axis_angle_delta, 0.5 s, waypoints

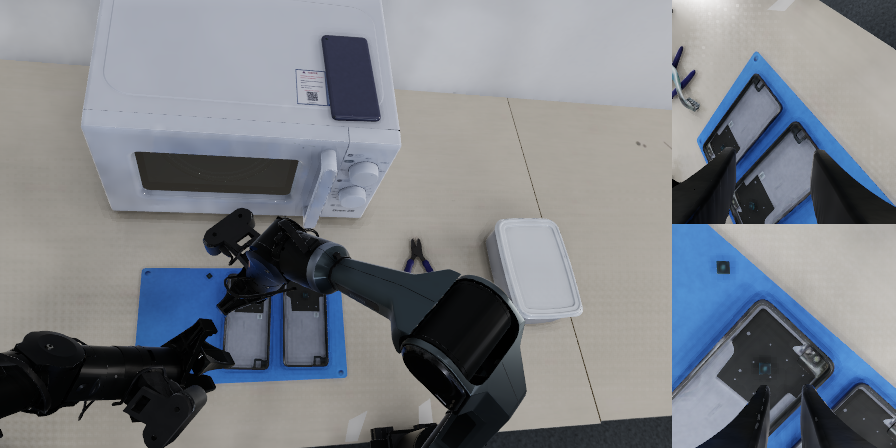R 269 -78 57, 13 4 -99, 62 -78 5, 16. L 122 -12 130, 8 -74 -67, -52 54 -66, 41. Camera -5 -10 867, 41 -22 -88, -8 -98 21

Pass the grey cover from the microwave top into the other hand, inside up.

right position: 0.3 0.4 0.9; rotation: 0.86 -0.50 0.09 1.1; gripper: 1.5
left position: 0.0 0.0 0.0; gripper: 4.2
